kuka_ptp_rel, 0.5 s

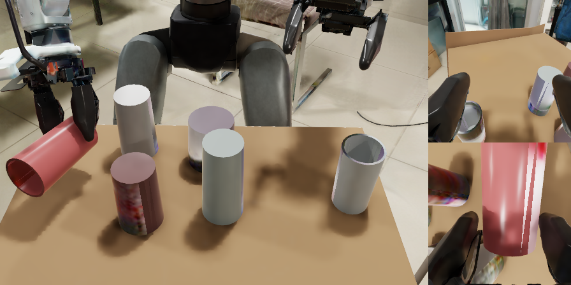R joints -26 -7 -34 13 33 77 -17, 337 -211 -7, 52 8 -85, -41 -85 -34, 51. L joints -8 18 -2 -18 -10 36 -20, 366 101 120, 88 -42 -22, -43 -90 -1, 75. Camera 806 -57 374, -75 5 -66, 8 100 -1

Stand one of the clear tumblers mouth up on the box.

R: PTP_REL {A1 10.31, A2 -3.85, A3 14.90, A4 -14.84, A5 0.39, A6 -8.97, A7 12.28}
R: GRIP(10.3)
L: PTP_REL {A1 -13.70, A2 3.86, A3 0.07, A4 5.13, A5 -5.00, A6 16.23, A7 -5.94}
